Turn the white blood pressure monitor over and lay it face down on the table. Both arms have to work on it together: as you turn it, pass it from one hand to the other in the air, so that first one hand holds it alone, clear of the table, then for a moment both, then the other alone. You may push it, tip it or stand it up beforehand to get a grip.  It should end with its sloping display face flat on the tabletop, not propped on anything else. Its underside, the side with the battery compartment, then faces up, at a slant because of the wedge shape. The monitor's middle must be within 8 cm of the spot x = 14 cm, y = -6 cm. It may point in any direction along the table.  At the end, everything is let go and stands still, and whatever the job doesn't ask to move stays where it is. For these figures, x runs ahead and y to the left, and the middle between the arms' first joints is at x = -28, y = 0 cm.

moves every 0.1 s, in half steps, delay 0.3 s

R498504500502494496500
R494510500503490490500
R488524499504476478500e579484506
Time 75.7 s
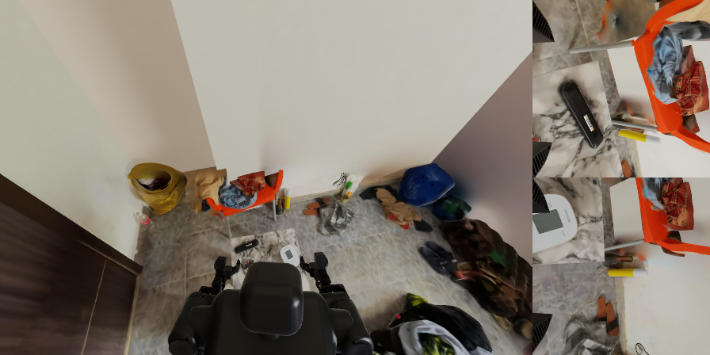C551 R561795353490560580599500512094e571745222 L447820357514558580599498484095e433748229

R482534497507464467500e601478514
R480546496511454457500
R472554496510450455500
R474558496510448453500
R474558498512448453500
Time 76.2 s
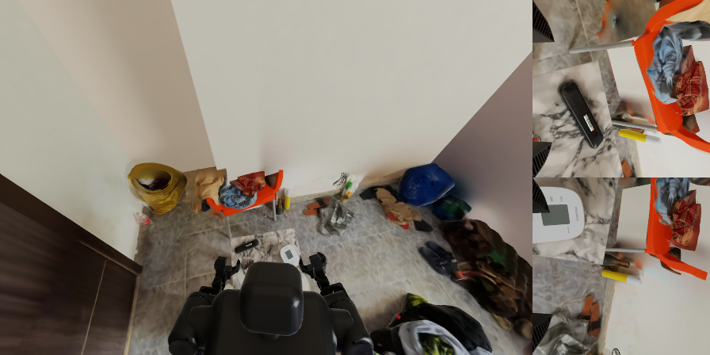C551 R559800354485556581591475534094e585742225 L447820357514558580599498484095e433748229

R474560496512448453500
R476562498512448453500
R478564500512448453500
R478566500512450451500
R478566498512450451500
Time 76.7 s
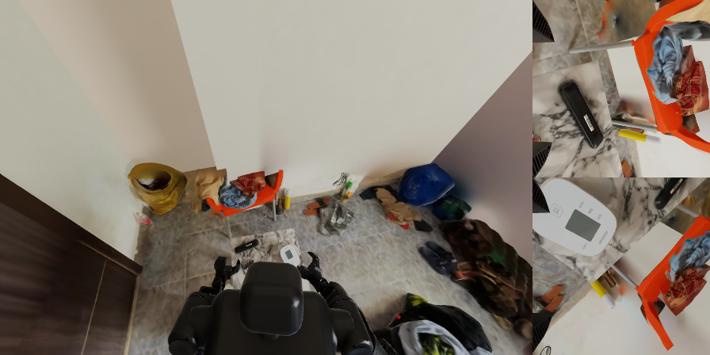C551 R552813354472556578547438562094e601739237 L447820357514558580599498484095e433748229

R476568498510448453500
R482564499511454457500
R484556501509460463500
R488540499506472475500
R492524501503484484500
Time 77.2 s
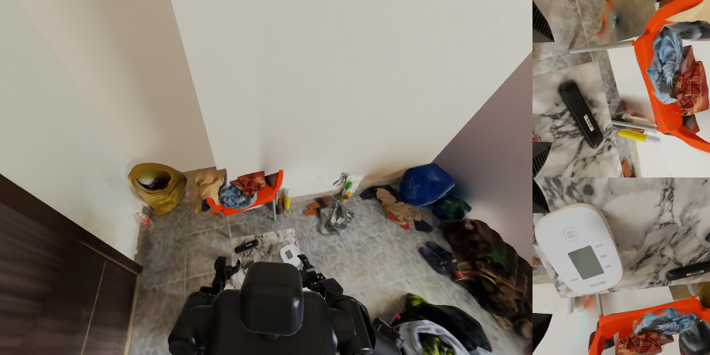C551 R547829354464561570487422561094e605740251 L447820357514558580599498484095e433748229

R496512498501492492500
R496504498
hold
hold
hold
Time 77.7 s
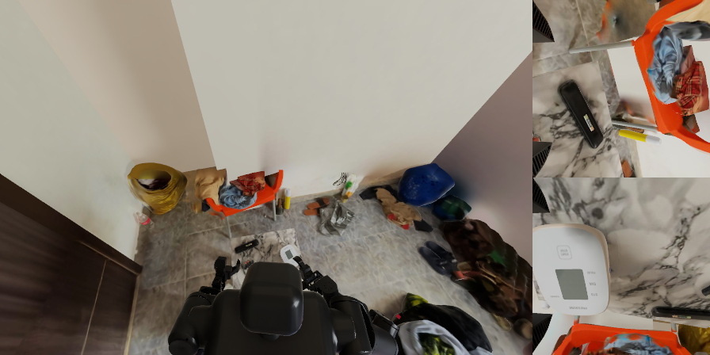C551 R545835354462564566468423556094e603742258 L447820357514558580599498484095e433748229

R493516513
R486530523
R482536529
R484538529
R486528527
R488516525
R490506521
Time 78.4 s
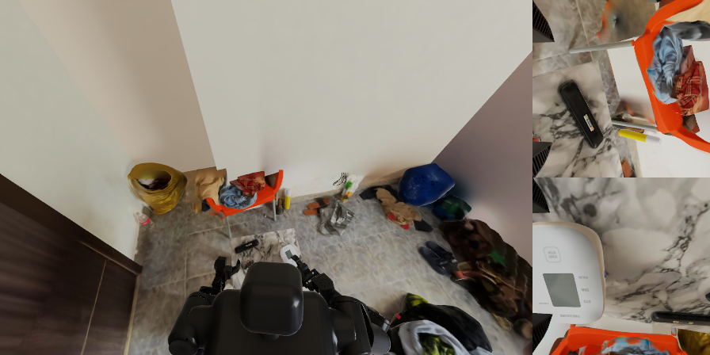C551 R541842359462564566468423556094e598745262 L447820357514558580599498484095e433748229

R489500519
R491490513
R493484511
R493468511
R497458512
